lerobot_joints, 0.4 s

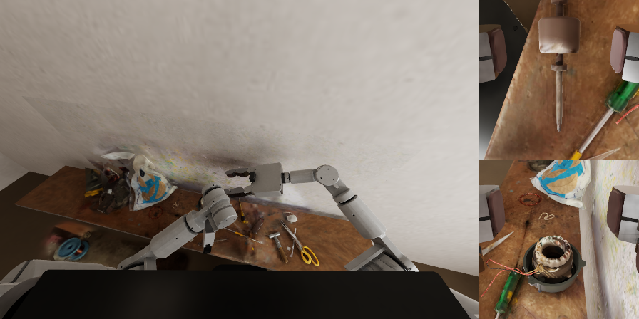R joints 122 -87 57 84 69 -61 129, 517 72 304, 17 91 -38, 98 -19 0, 101. L joints -96 -108 152 -95 7 125 -161, 317 176 86, -6 19 -98, 99 16 -3, 102. Torso joints 233. Base. Camera 62 1 960, 69 0 -73, 0 -100 0
{"right_j1.pos": 122.4, "right_j2.pos": -86.6, "right_j3.pos": 57.0, "right_j4.pos": 84.3, "right_j5.pos": 68.9, "right_j6.pos": -60.8, "right_j7.pos": 128.5, "right_grip.pos": 100, "left_j1.pos": -96.1, "left_j2.pos": -108.3, "left_j3.pos": 151.8, "left_j4.pos": -94.9, "left_j5.pos": 6.6, "left_j6.pos": 124.7, "left_j7.pos": -161.2, "left_grip.pos": 100, "t1.pos": 233.1, "forward.pos": 0.0, "left.pos": 0.0, "turn_left.pos": 0.0}

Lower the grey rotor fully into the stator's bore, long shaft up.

{"right_j1.pos": 122.4, "right_j2.pos": -86.6, "right_j3.pos": 57.0, "right_j4.pos": 84.3, "right_j5.pos": 68.9, "right_j6.pos": -60.8, "right_j7.pos": 128.5, "right_grip.pos": 100, "left_j1.pos": -96.1, "left_j2.pos": -108.3, "left_j3.pos": 151.3, "left_j4.pos": -93.7, "left_j5.pos": 6.6, "left_j6.pos": 123.7, "left_j7.pos": -161.4, "left_grip.pos": 75, "t1.pos": 233.1, "forward.pos": -0.1, "left.pos": -0.2, "turn_left.pos": 0.0}
